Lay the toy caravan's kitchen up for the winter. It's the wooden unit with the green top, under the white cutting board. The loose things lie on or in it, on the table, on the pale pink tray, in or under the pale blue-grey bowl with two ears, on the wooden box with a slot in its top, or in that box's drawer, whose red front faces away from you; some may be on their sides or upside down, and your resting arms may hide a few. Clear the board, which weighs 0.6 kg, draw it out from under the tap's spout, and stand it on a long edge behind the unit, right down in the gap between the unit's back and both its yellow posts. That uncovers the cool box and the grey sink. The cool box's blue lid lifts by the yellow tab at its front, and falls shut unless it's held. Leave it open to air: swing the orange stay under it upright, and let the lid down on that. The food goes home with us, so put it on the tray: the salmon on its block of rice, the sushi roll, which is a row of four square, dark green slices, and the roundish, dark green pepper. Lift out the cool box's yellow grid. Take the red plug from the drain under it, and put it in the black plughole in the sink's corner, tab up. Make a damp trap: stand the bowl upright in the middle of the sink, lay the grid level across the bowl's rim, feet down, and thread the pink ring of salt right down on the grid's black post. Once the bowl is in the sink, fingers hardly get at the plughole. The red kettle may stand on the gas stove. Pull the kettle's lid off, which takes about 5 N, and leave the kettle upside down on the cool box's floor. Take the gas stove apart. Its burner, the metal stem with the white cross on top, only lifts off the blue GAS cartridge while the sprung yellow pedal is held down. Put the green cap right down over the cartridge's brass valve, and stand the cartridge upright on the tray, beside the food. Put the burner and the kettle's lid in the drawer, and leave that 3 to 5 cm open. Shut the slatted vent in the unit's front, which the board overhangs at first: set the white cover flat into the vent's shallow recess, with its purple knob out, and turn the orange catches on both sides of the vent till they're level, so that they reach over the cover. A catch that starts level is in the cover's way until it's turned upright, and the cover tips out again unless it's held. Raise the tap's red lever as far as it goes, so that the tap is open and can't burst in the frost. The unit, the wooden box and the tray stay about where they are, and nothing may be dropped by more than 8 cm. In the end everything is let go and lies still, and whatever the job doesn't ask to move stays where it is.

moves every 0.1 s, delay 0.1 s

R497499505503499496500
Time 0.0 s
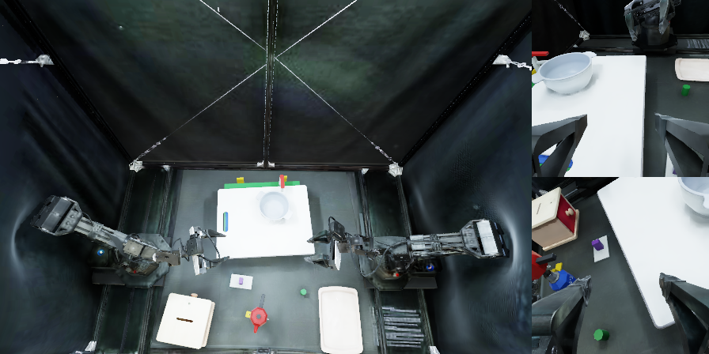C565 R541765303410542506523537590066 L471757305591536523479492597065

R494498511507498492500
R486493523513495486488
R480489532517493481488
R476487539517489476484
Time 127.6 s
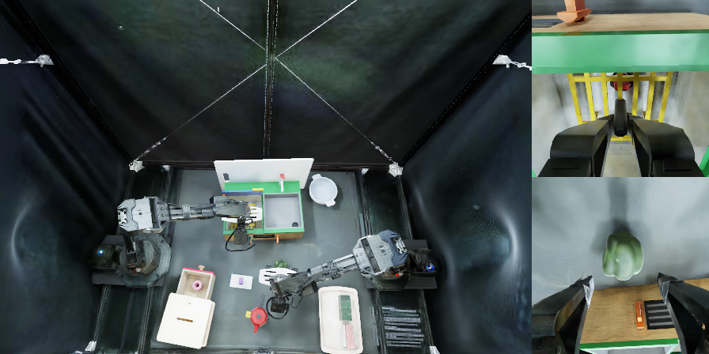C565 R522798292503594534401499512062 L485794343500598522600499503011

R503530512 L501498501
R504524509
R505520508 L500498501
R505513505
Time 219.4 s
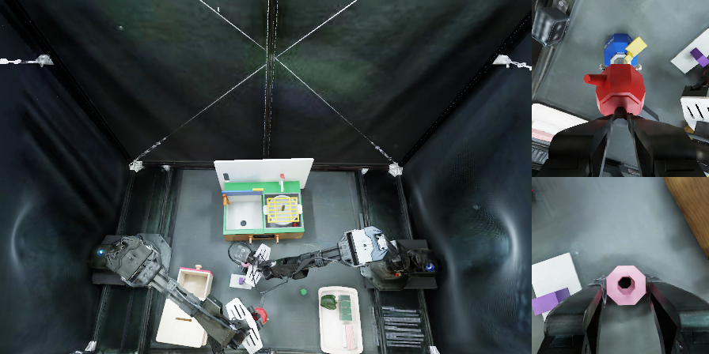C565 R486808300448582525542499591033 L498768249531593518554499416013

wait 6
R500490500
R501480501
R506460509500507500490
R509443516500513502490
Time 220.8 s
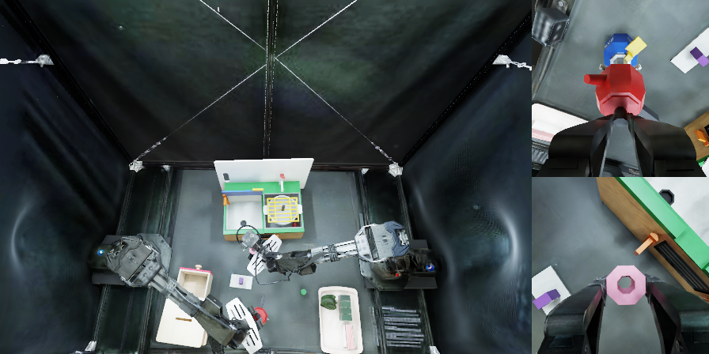C565 R495787311461583540568497573033 L498768249531593518553499415013

R538436553500537502490
R540440554501537502490
R541447555501536501490
R540451554501534502490
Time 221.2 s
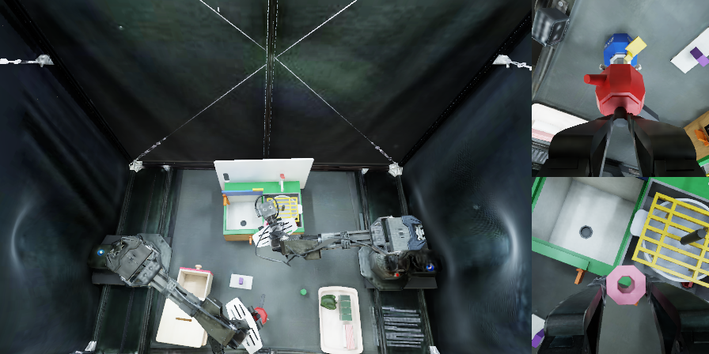C565 R509767330482582554593497535033 L498768249531593518553499415013

R534470545500526502490
R526487536500519502490
R514500522500510501490
R507507514501504501490
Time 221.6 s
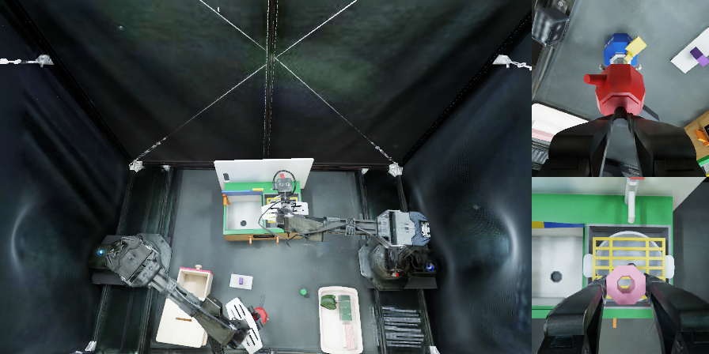C565 R520759345498582557600498506033 L498768249531593518553499415013

R503506507
R501501504
R501498503
R501498504
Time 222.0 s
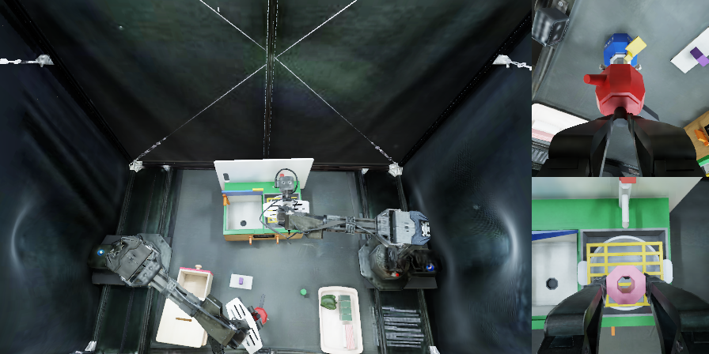C565 R521761347499582557600498504033 L498768249531593518553499415013

R501498503
R501498502
R500498501
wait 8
R500503501
R501506501
R502509501
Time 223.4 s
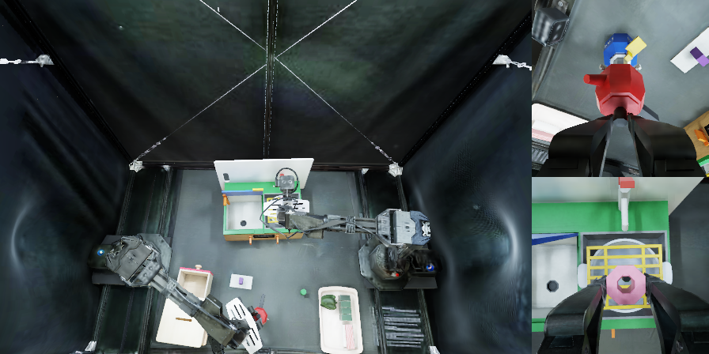C565 R521761348499581558600499504033 L498768249531593518553499415013

R503510501
R503509501
R502509500
R502509500
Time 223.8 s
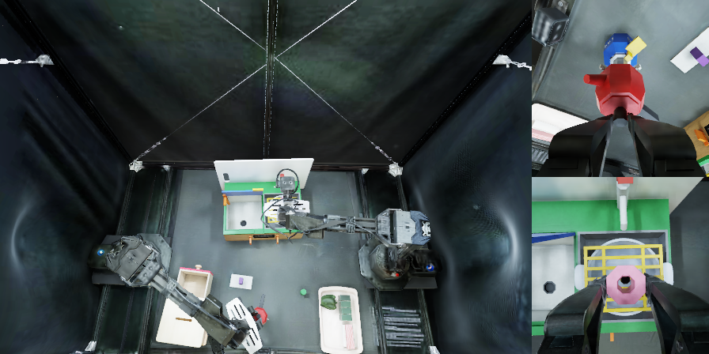C565 R522764348499581558600499503033 L498768249531593518553499415013

R502509500
R502507501
R502505500
R501503499
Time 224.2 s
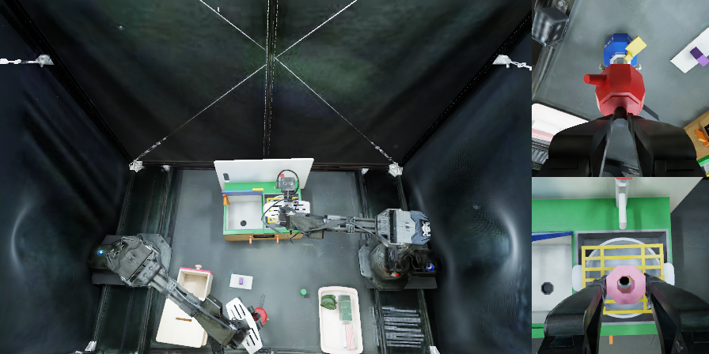C565 R522765348498581558600499504033 L498768249531593518553499415013

R501502500
R501505500
R501507500
R501509499
R501510499
R500512500
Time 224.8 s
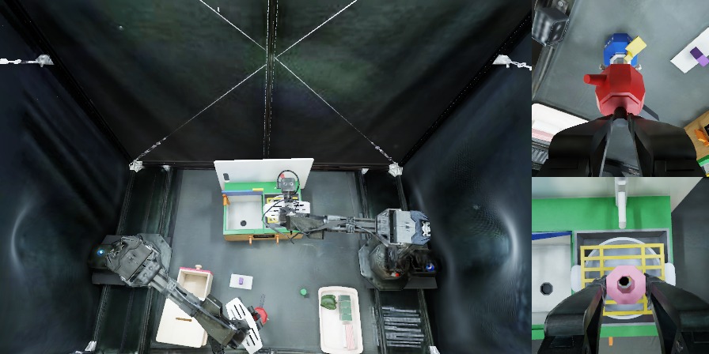C565 R522767348498581558600500503033 L498768249531593518553499415013

R500514500
R500514499
R500515500
R500513500
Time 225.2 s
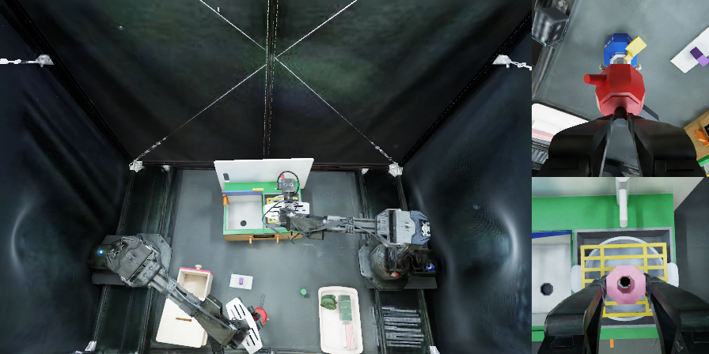C565 R522769348497581558600501503033 L498768249531593518553499415013

R501511499
R501509499
R501509499
R501509499
R501508499
R501508499
R501508499
R501508499
R501508499
R501508499
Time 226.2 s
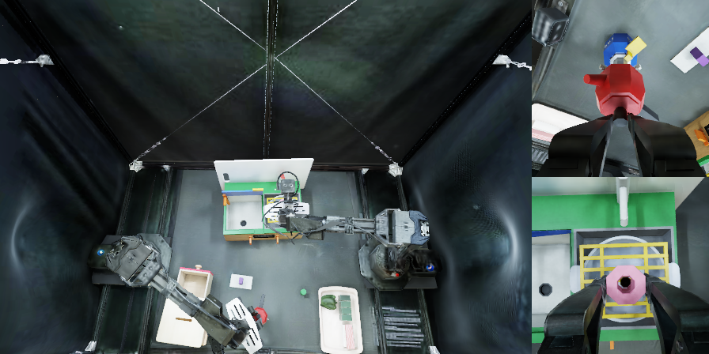C565 R522769349497581558600501503033 L498768249531593518553499415013

R501506499
R500504499
R500503499
hold
